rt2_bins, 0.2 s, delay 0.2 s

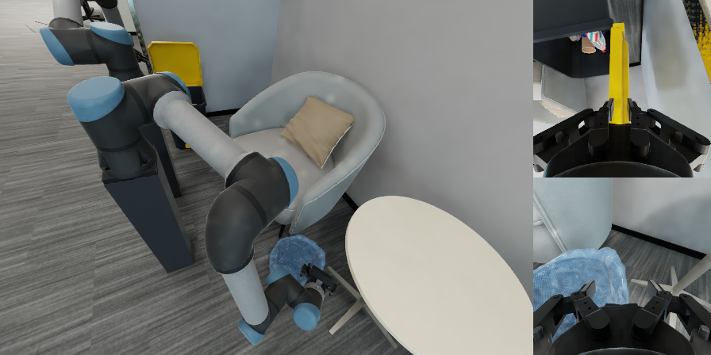R 582 -671 342, 68 44 -59, 56 -83 4, 85. L 37 982 617, 90 -9 -43, 16 98 13, 23. Camera 161 -823 1242, 33 59 -74, 92 -38 11

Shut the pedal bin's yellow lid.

0 128 128 128 128 128 128 0 132 128 126 127 128 128 65
